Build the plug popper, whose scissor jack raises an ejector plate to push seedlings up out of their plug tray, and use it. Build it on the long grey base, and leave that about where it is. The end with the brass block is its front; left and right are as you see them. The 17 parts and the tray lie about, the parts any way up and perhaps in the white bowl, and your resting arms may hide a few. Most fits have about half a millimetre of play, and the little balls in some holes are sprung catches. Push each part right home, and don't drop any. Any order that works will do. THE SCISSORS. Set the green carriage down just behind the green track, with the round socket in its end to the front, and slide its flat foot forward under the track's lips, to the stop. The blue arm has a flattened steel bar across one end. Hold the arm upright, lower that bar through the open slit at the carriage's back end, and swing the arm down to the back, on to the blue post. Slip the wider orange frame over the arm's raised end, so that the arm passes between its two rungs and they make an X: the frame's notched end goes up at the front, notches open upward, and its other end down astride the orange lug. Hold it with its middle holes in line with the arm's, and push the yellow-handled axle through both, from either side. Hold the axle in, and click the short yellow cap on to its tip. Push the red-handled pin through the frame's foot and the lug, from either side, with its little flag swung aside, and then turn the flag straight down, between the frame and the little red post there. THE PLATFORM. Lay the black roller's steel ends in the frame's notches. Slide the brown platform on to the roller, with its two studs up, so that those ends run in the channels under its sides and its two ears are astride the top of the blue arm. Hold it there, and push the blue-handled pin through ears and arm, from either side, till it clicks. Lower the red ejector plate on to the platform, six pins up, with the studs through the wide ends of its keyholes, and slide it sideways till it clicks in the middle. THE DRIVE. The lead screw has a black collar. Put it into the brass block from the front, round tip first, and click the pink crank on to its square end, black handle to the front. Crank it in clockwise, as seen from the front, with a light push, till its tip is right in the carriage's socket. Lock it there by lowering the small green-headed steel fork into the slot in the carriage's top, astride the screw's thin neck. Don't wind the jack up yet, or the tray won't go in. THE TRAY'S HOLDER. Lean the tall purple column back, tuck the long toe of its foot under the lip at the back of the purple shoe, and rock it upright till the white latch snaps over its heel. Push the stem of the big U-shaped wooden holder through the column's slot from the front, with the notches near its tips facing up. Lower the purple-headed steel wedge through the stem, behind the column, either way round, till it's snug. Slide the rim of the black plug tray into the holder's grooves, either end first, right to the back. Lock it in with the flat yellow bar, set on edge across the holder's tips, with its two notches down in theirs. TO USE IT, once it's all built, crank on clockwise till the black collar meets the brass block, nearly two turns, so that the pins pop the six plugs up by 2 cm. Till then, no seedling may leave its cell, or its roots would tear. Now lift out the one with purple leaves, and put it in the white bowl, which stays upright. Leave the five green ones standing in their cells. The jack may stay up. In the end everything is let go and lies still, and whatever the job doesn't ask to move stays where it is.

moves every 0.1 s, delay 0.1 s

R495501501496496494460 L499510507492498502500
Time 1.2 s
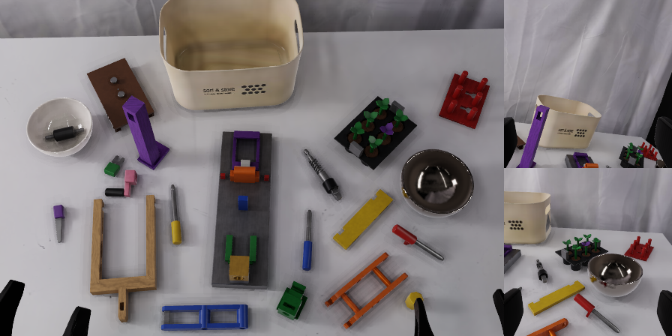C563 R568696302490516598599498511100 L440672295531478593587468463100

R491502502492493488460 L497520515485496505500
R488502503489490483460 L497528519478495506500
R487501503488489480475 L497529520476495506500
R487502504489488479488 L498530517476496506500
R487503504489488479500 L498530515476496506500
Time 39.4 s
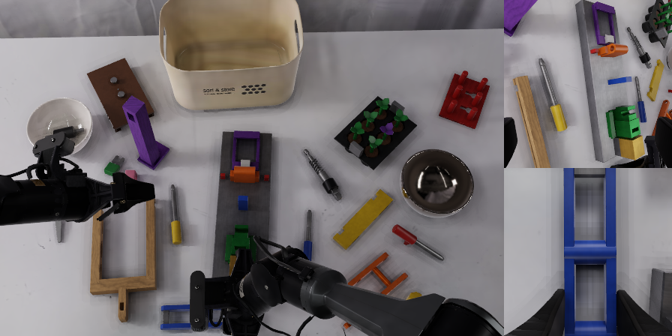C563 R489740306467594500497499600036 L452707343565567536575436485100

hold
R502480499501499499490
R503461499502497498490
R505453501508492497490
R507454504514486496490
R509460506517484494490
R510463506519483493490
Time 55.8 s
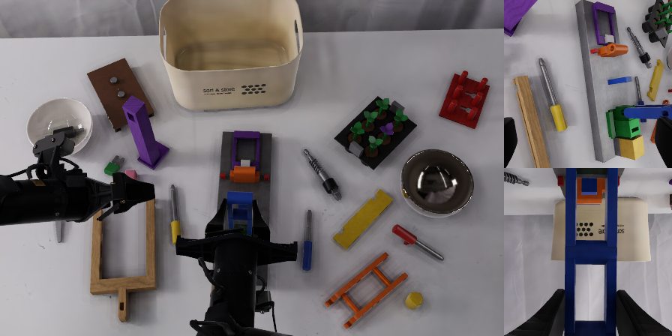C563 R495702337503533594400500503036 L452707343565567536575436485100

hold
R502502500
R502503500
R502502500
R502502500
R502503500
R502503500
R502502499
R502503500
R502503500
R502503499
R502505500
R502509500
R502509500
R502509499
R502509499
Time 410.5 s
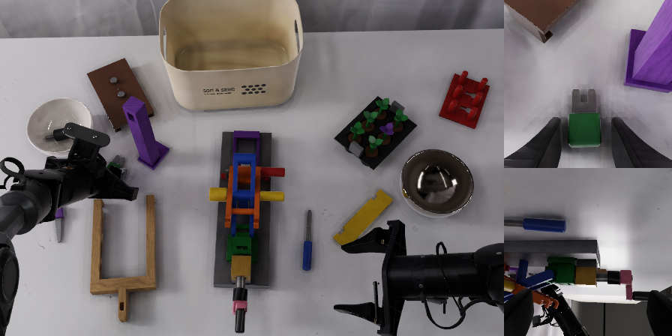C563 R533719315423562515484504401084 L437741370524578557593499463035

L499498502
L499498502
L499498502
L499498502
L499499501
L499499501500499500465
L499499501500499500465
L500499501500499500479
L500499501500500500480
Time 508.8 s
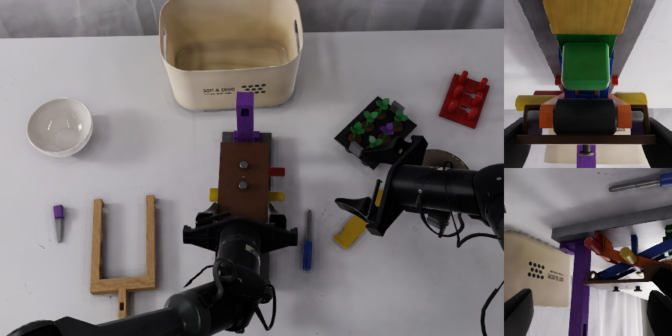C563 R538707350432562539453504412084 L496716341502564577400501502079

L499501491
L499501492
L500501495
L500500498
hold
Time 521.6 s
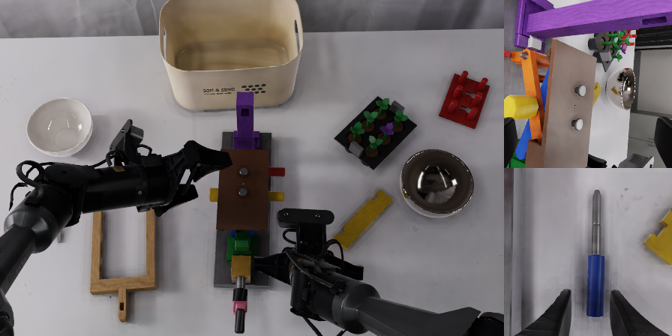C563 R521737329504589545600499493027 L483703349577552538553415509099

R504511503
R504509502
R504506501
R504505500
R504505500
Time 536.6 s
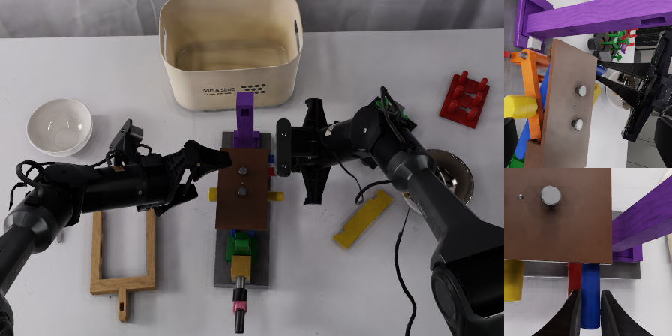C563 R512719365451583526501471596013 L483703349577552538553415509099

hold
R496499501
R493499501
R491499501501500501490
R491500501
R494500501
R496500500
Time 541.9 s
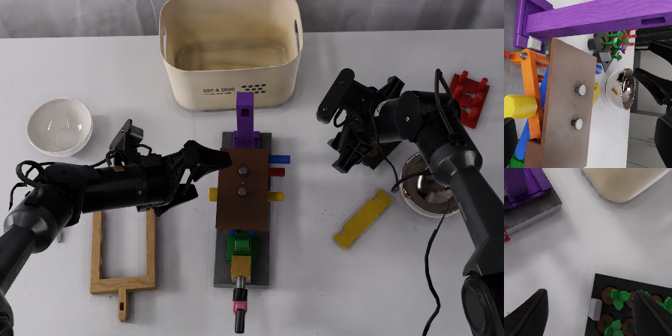C563 R537707374473586544557478579062 L483703349577552538553415509099

R538498521502526502500
R539501521503525502500
R540504521502525502500
R540508521502525502500
R539509521502525503500
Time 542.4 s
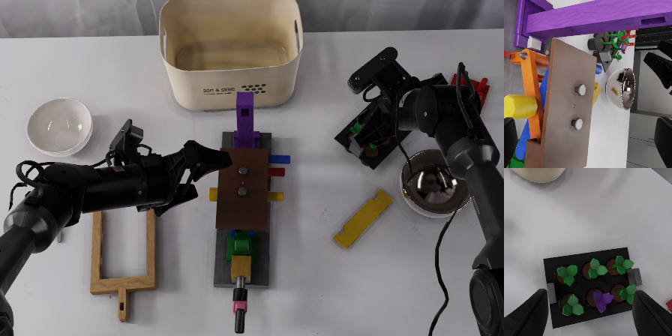C563 R552706382487585551581479555062 L483703349577552538553415509099

R539510522503525503500
R540511522504525503500
R540512522504525503500
R541513521505525503500
R541515522505524504500
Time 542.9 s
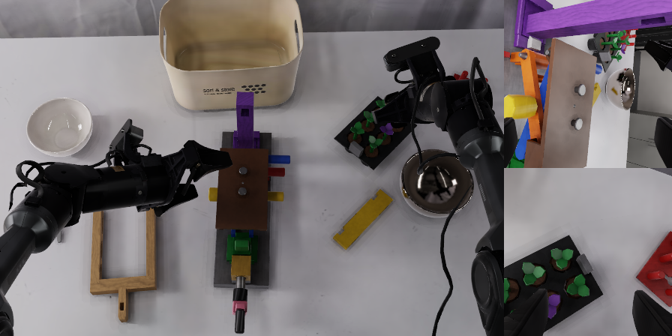C563 R567710389502584555596483523062 L483703349577552538553415509099

R541515522506524504500
R541517522506524504500
R541518521507523504500
R528513516505516502500
R526512515505514502500
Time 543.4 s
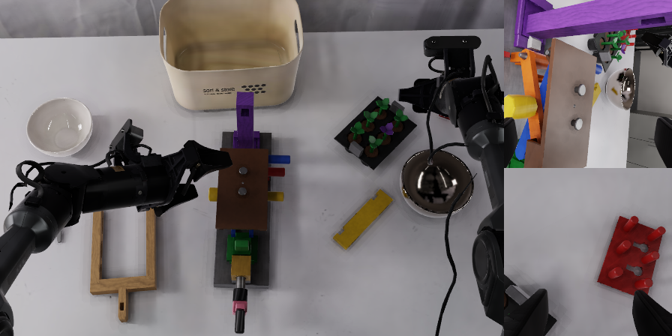C563 R582717396515581556599489489062 L483703349577552538553415509099

R524511515506513502500
R525511515506513502500
R519509511504509501500
R516508510504507500500
R514507510504506500500
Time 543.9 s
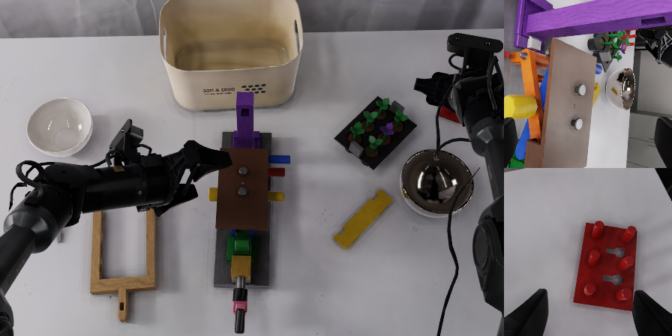C563 R591721400522580556595494471062 L483703349577552538553415509099

R513507510504506500500
R513507509504505500500
R511506508503504500500
R510505508503504500500
R510505508503504500500
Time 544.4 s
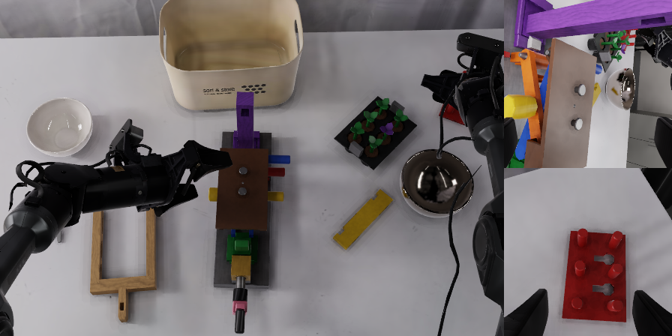C563 R595724402525579556593497463062 L483703349577552538553415509099

R510505508503504500500
R508505507503503499500
R506503505
R503502505
R502502504
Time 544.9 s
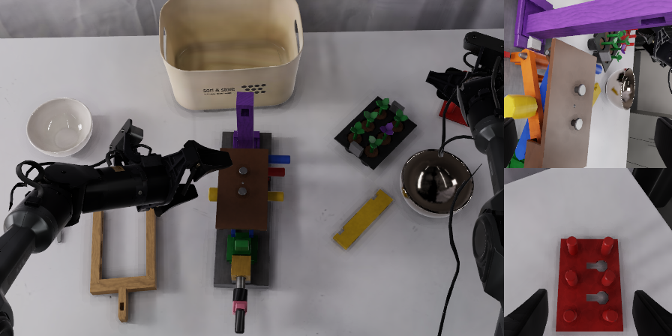C563 R598725403528578557591498458062 L483703349577552538553415509099

R501502504
R501502504
R501502504
R501502504
R501502504
R501502504
R501502503
R501502503
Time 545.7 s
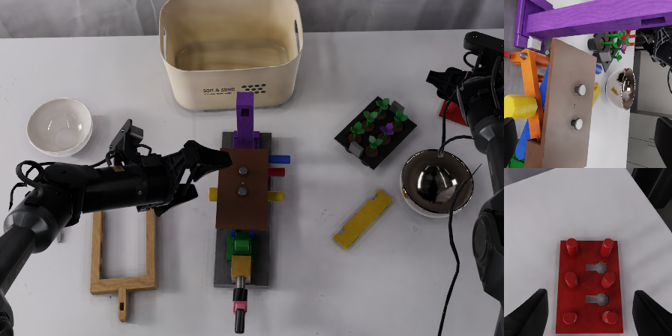C563 R598725404528577557591498458062 L483703349577552538553415509099

R501501502
hold
hold
hold
hold
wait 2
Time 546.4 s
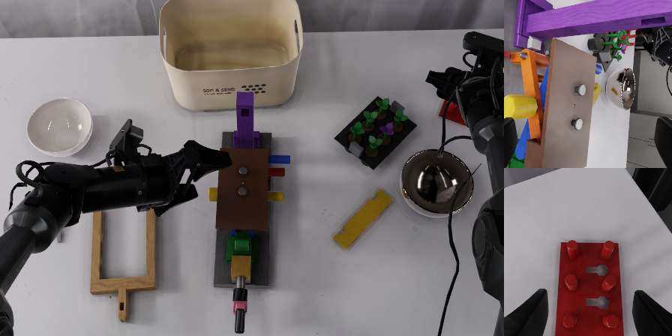C563 R598725404528577558591498459062 L483703349577552538553415509099

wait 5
R502510505
R504518510
R506522512
R506520510
R505515508
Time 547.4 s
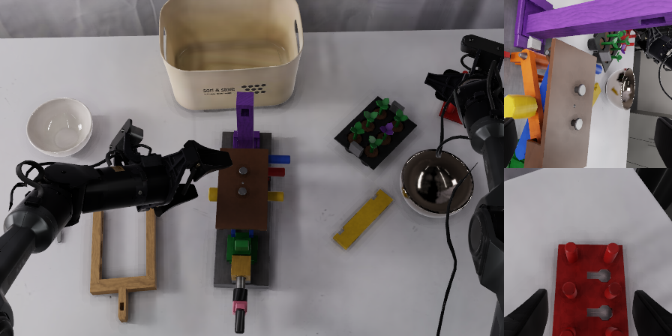C563 R599731407528577558591498458062 L483703349577552538553415509099

R503510507
R502508507
R502506506
R502506505
R502506505
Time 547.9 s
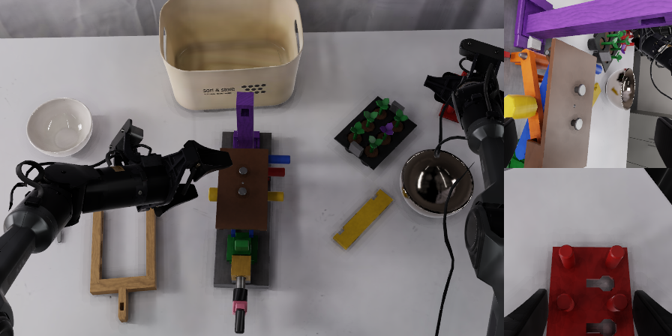C563 R601736409528577558591498458062 L483703349577552538553415509099

R502506505
R501505504
R500502503
hold
R499498501
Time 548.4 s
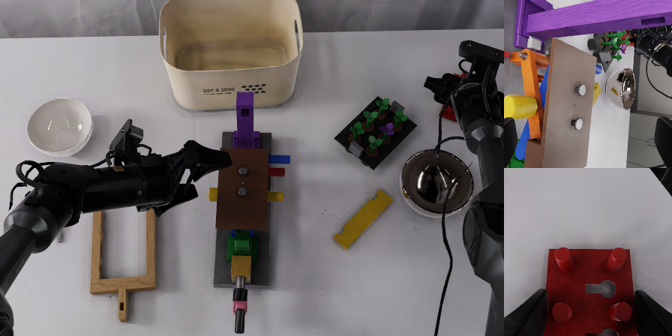C563 R601739411529577558591498458062 L483703349577552538553415509099

R499498500
hold
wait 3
R499499500500499500460
R499499500500499500460
R499499500500500501460
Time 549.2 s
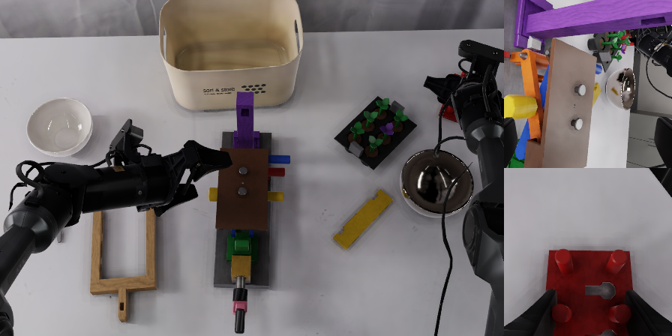C563 R601738411528576558591498459049 L483703349577552538553415509099

R499499500500500501460
R499499500500500501460
R499499500500500501460
hold
hold
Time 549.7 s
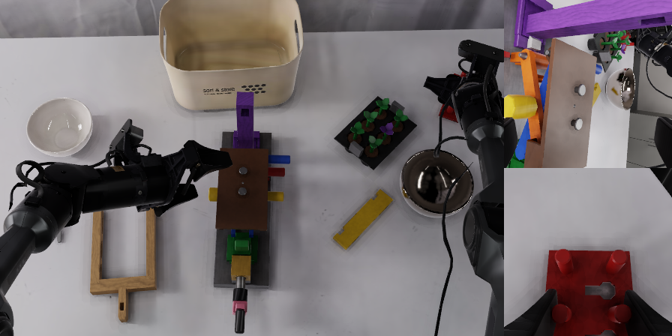C563 R601738411528576558591497459048 L483703349577552538553415509099

hold
hold
R497484497 L497499499495497498500
R495470495499501501490 L493498497490493497500
R494464494 L492498496487492496500
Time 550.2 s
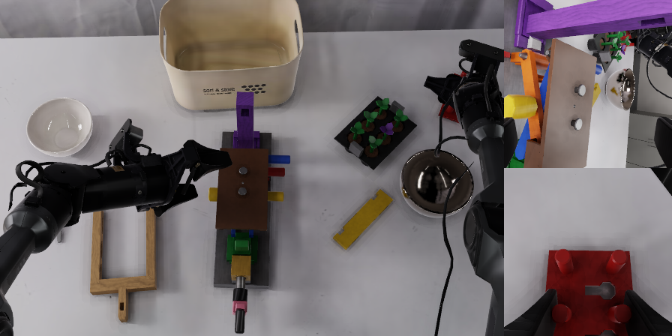C563 R601737411527577558591498459048 L483703350577552538552415511099

R485465486498499500490 L491500494486492495500
R476469479497499500490 L491502493486492495500
R470475472495498500490 L491502491485492495500
R475484479496499500490 L494502492488494496500
R477485479496499499490 L495502492488494496500
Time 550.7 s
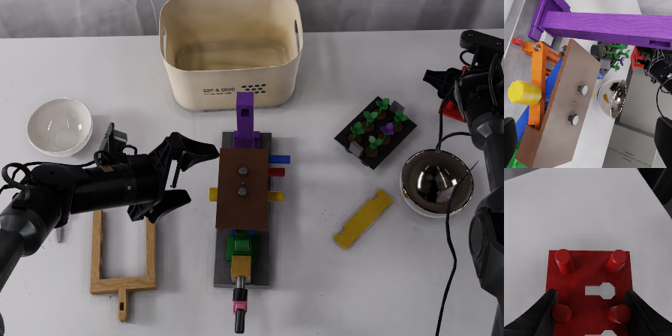C563 R595725404526579555591498459048 L479701349575553539543415531099

R475484476497499499490 L494502491488494496500
R473482470496499499490 L493502491486493495500
R480484477 L494503492488495496500
R478483478498499499490 L494503491488495496500
R474484476498498499490 L494503491487494496500
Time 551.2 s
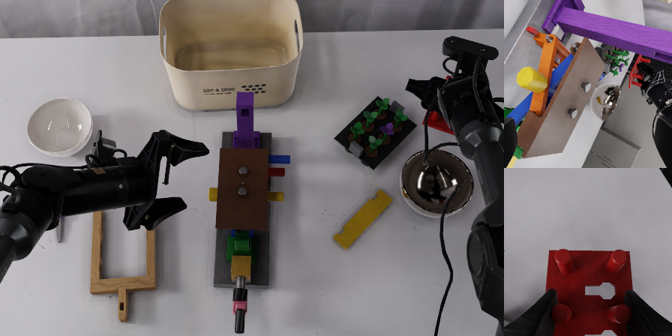C563 R586720395525582552592497461048 L477700347575554539535418546099

R471483471497498498490 L493502490486492495500
R478486478498498498490 L495502491488494496500
R476486479499498498490 L494503491488494496500
R473485477499497498490 L494503491487494496500
R471484473499497498490 L493503490486492495500
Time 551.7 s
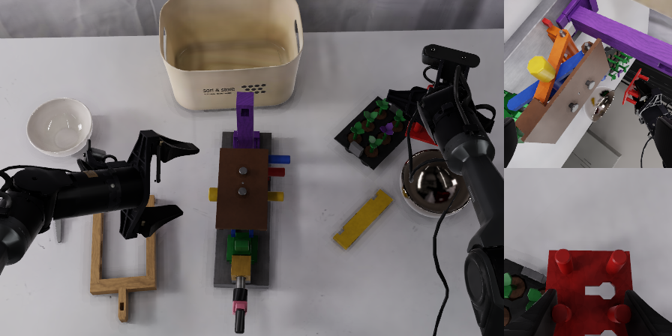C563 R576714386523583551593496464048 L474700346574555539525424560099

R478487479 L495503491489494496500
R475488480500497499490 L495503491488494496500
R472488479499497498490 L494503490487494496500
R468487475499496498490 L493503490486492495500
R475489481500497498490 L494503491488494496500
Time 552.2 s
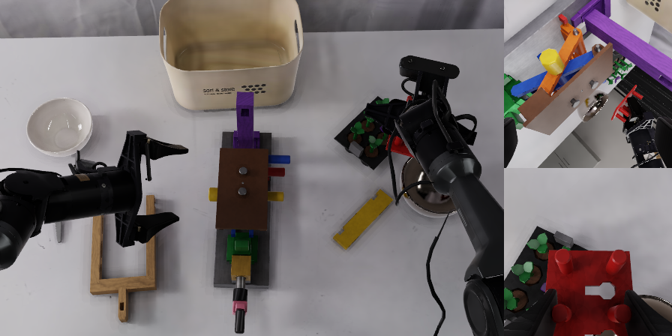C563 R565709377521583552595495469048 L472699344573556539514432572099

R473490482500496498490 L495503491488494496500
R471491482500496498490 L494503490487494496500
R466490479500495498490 L493503489486492495500
R473492484501496498490 L495504490488494496500
R472493486501496498490 L495504490488494496500
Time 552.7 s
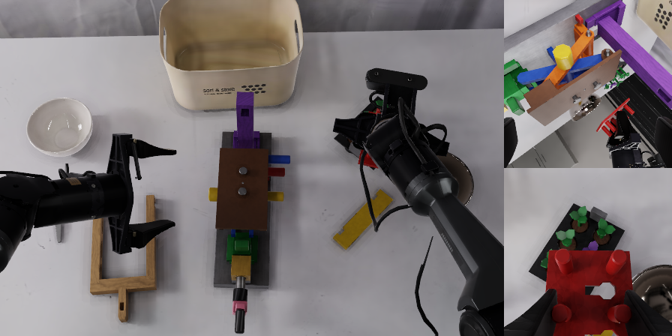C563 R551705369518582554597495476048 L469699342572557539502443582099

R470494486501495498490 L495504490488493496500
R465494484501495498490 L493503489486492495500
R472495487501496498490 L495504491488494496500
R471495489501496498490 L495504491488493496500
R469496490501496498490 L495504490487493496500
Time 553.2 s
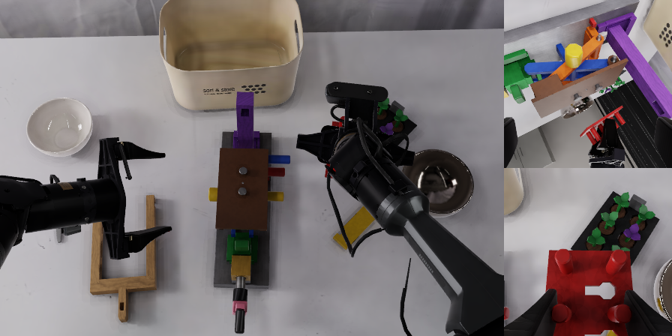C563 R537703364513582556598496483048 L467699340572558538490454588099

R463495490502495498490 L494504489486491495500
R470496493502496498490 L495504490488493496500
R469499495502496498490 L495504490488493496500
R467501496501497498490 L495504490487493496500
R462502496502497498490 L494504489486492495500
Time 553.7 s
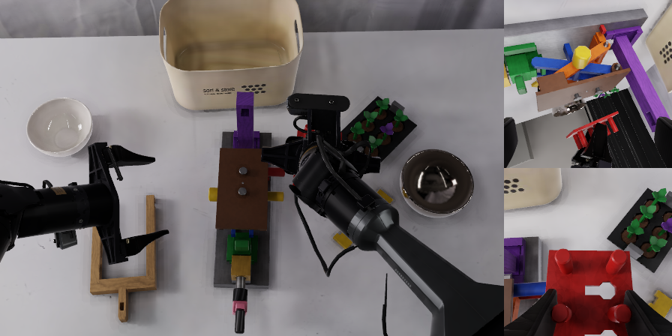C563 R524702360509580559599496490048 L464698338570560539478466592099

R470501497502497498490 L496504490488494496500
R469502498502497498490 L496504490488493496500
R466502499502498498490 L495505489487492496500
R464502499503498499490 L495505489486492496500
R470502498502498499490 L496505490488493496500
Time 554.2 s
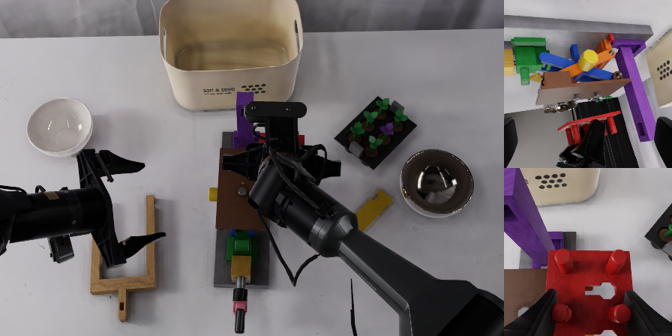C563 R509703359506579561600497495048 L462698336570561538467481592099

R475502498502499499490 L496504491490494497500
R480502500502500498490 L497504491491495497500
R483502501502500498490 L497504491491495497500
R486501500502500498490 L498505492491496497500
R489501500 L498505492492497498500
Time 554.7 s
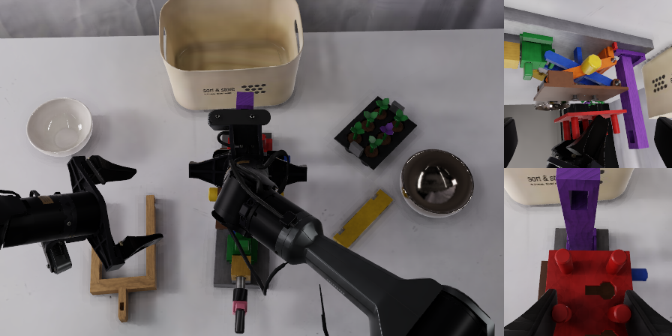C563 R498704357503578562600498498048 L460698335569562538458491590099

R491500500502500499490 L499505492493498498500
R492500500 L499504493494498498500
R492500500 L499504493494498498500
R491500501 L499504493494498498500
R493500501502500498490 L500505493495498499500
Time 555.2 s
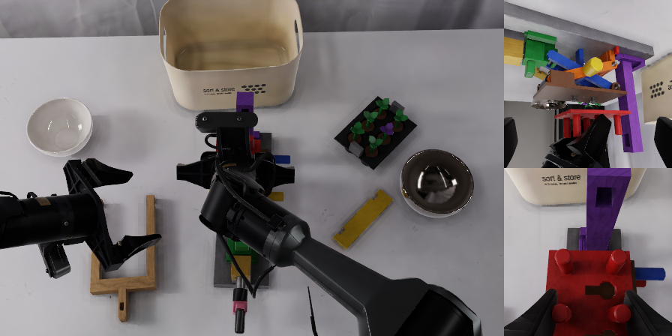C563 R494704357502577563600499499048 L460698334569562537455496589099

R496500500 L500505494496499499500
L500505494496499499500
L501504495497500499500
L501504495497500499500
L500504495497500500500
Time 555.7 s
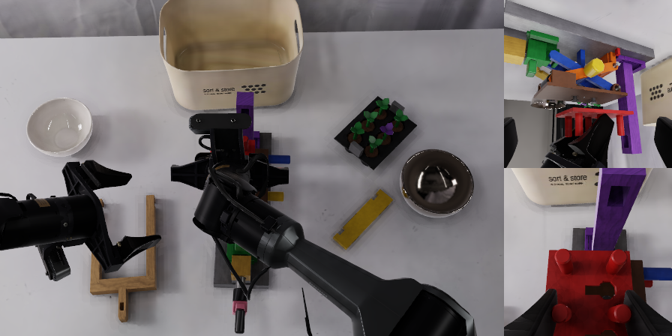C563 R492704357502577564600499499048 L460698333569563537454498589099

L500504495497500500500
L501504495497500499500
L501504496
L501504496
L501504496
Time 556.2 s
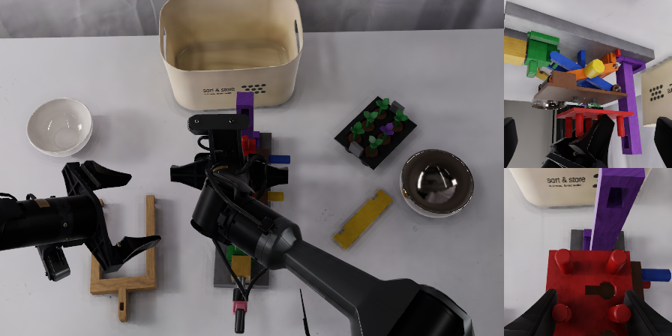C563 R492704357503576565600497499048 L459698333568563537454498589099

L501504496
L501504496
L501504496
L501503497
L500502499
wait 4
R500504498
R500507497
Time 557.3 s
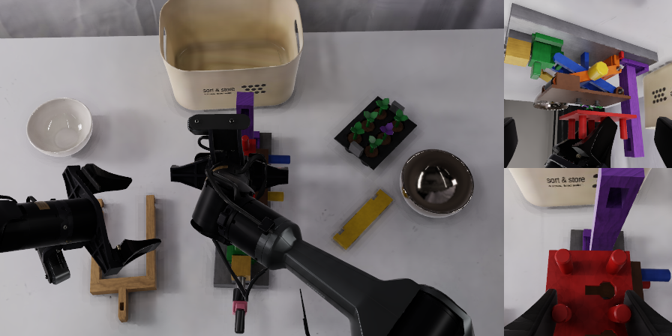C563 R492704357503576565600497499048 L460699332569563536454500589099

R500509496
R499510496
R498509496
R498508497
R498506497
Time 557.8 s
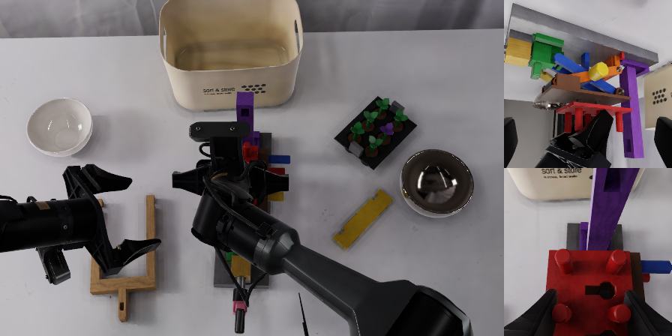C563 R493707356505577564600496497048 L460699332569563536454500589099

R498503498
R498501499
R498500500
hold
hold
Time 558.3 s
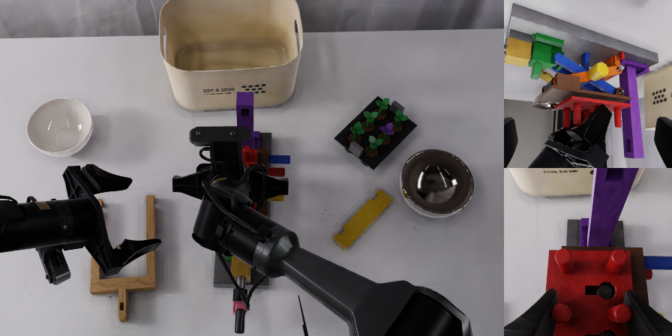C563 R493709355504576564600496498048 L460699332569563536454501589099

hold
hold
hold
hold
R500498500
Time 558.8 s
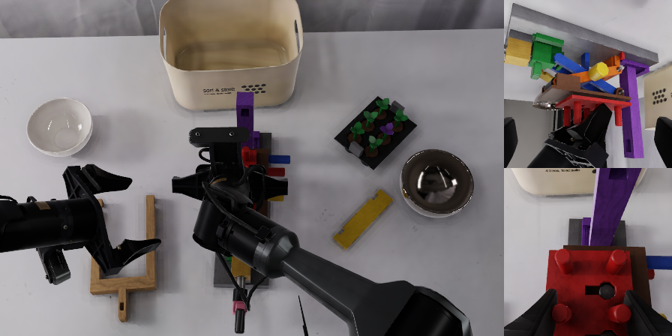C563 R492709355504576564600497499048 L460699332569563536454501589099

R500498500
hold
hold
hold
hold
R500503500500501500506
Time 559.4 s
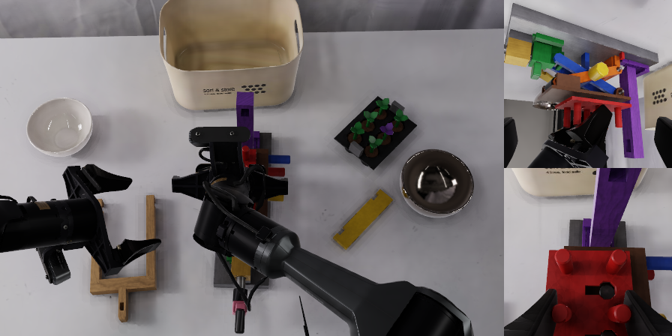C563 R492709355503576565600497499048 L460699332569563536454501589099

R500506500
R500508500
R499510500
R499509500
R499508500
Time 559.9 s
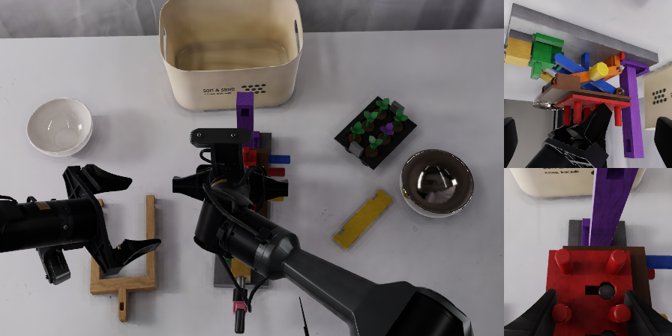C563 R492709355503576565600498498048 L460699332569563536454501589099

R499508500
R499508500
R499508500
R499507500
R499507500
R500507500
R499507500
R499507500
R500507500
R500507500
R499507500
R499507500
R500506500
R500503500
R500499500
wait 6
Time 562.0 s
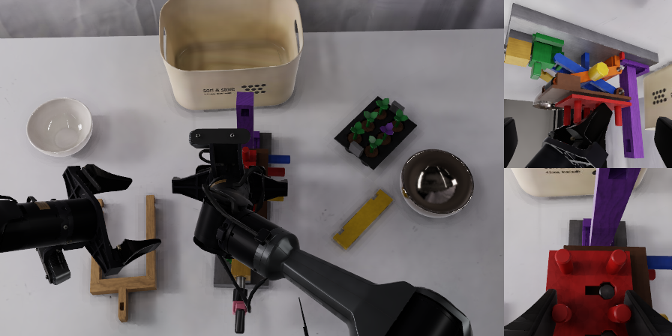C563 R492709355503576565600497498048 L460699332569563536454501589099

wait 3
R501500499
R501501498
R501502498
R501503498
R501504499
R500505499
R500505499
R500505499
R500505499
R500505499
R500505499
R500504499
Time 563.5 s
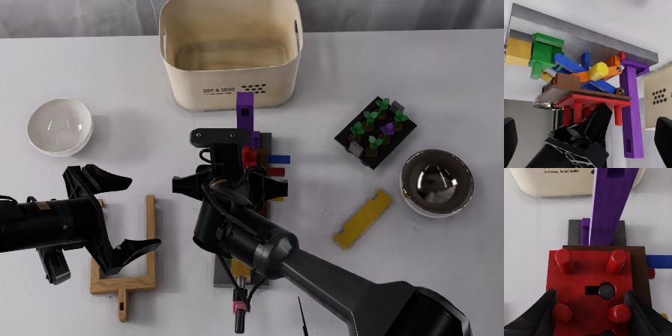C563 R492710355504576565600497497048 L460699332569563536454501589099

R500503499
R500497500
R500498500
R500498500
R500498500
R500498500
R500498500
R500497500
R500498500
R500498500
R500500499501499500504
R500503498
R500505496
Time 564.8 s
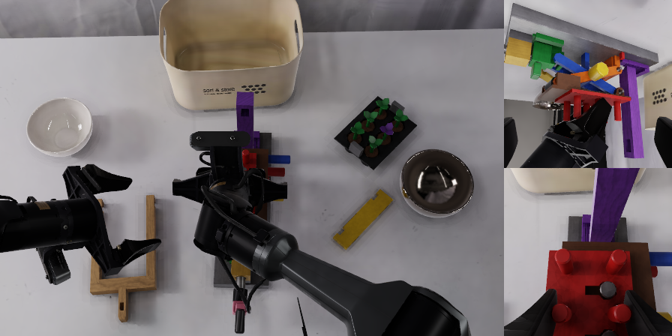C563 R492711355503576565600497498048 L460699332569563536454501589099

R500507495
R503507495499501500500
R506507496498502499500
R509507496498503498500
R511507495498504497500
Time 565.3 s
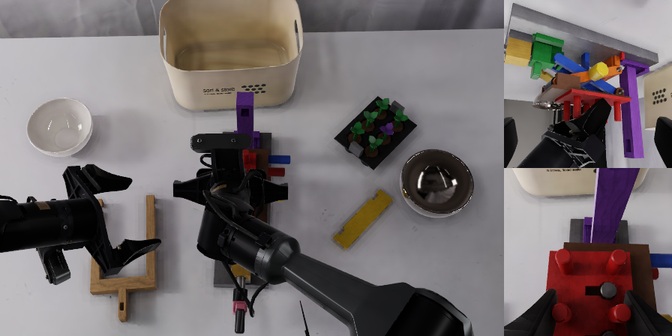C563 R492711355502575567600498499048 L460699332569563536454501589099

R513507495498504496500
R515507495497504495500
R514507495497504495500
R513507495497504496500
R512507495497504496500
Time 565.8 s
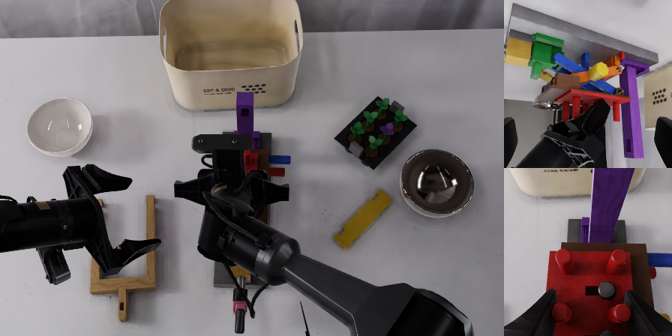C563 R493711355503574567600498498048 L460699332569563536454501589099

R512507495497503496500
R512507496497503496500
R512507496497503496500
R510507496498501499500
R509507496498499501500
R509507496
R509507497
R509507498497502498500
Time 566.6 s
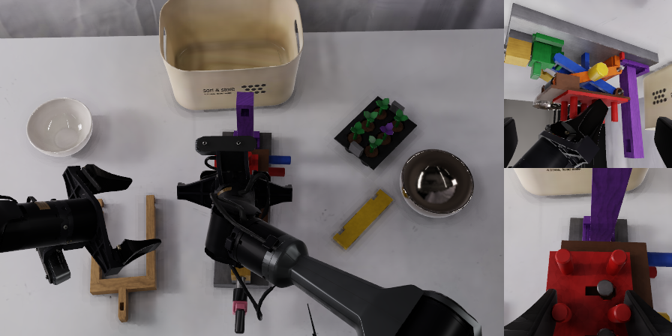C563 R493711354500574567600500500048 L460699332569563536454501589099

R509507498497502498500
R509507498497503498500
R509507498497503498500
R509507498497503498500
R509507498497503498500
R509507498497503498500
R509507498497503498500
R508507498498502498500
R508506498498502498500
R508506498498502498500
R508506498498503498500
R508506498498502498500
R508506498498502498500
R508506498498502498500
R508506498498502498500
R508506498498502498500
R507506498498502498500
R507506498498502498500
R506505498498502498500
R506505498498502498500
R506505498498502498500
R506505498498502498500
R506505498499502498500
R506505499
R506505499499502498500
R506505498498502498500
R505505498498502498500
R506505499
R504504501
R501504503
R501503503499502499500
